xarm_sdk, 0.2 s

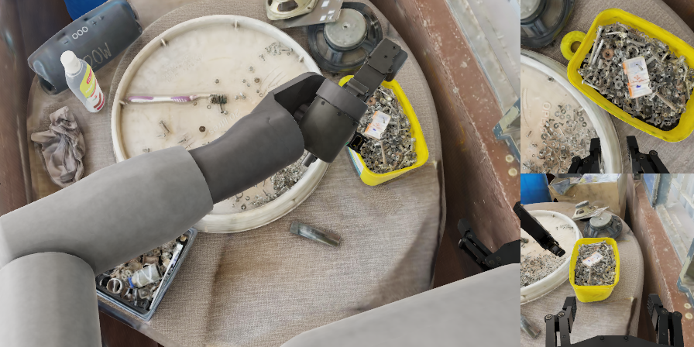R 212 -267 222, 95 1 -31, 1 -100 0, 72. L 422 -148 121, 28 -31 -91, -80 -59 -4, 27. Camera 124 73 915, 32 -9 -94, -28 -96 0
right.set_servo_cartesian([211.9, -267.2, 222.2, -179.7, -72.0, 0.2])
right.set_gripper_position(850)
left.set_servo_cartesian([422.2, -147.5, 121.0, -177.3, -24.4, -54.7])
left.set_gripper_position(314)

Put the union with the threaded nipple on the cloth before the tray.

right.set_servo_cartesian([212.1, -267.3, 222.4, -179.8, -72.0, 0.3])
left.set_servo_cartesian([421.0, -112.4, 121.3, -175.4, -21.0, -59.9])
left.set_gripper_position(311)
